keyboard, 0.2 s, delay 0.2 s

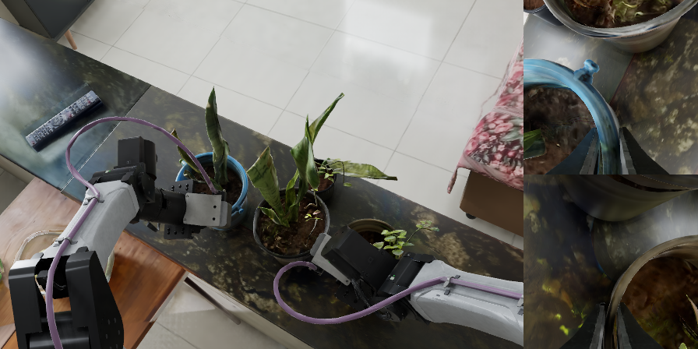R 6 885 303, -26 87 42, 55 -23 81, 8. L -235 832 408, 52 83 19, -11 29 -95, 12. Camera 947, -15 85 50, 98 17 0

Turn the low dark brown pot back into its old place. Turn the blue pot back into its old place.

R> x8 L> x12
